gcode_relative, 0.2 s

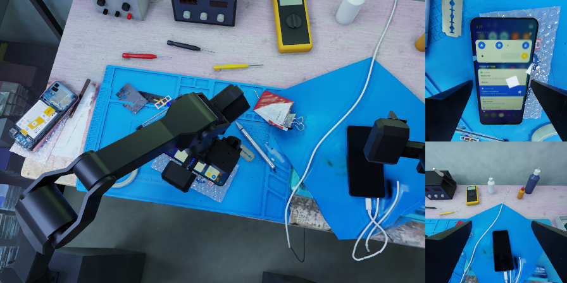R 352 -310 289, 78 1 -63, 1 -100 -1, 86. L 316 34 22, 0 0 -100, -92 38 0, 85. Camera 121 -26 848, 27 4 -96, 15 -99 0

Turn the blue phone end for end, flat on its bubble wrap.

T2 G91 G1 X-0.1 Y0.0 Z-0.4 A-0.1 B-0.1 C-0.3 S63.2
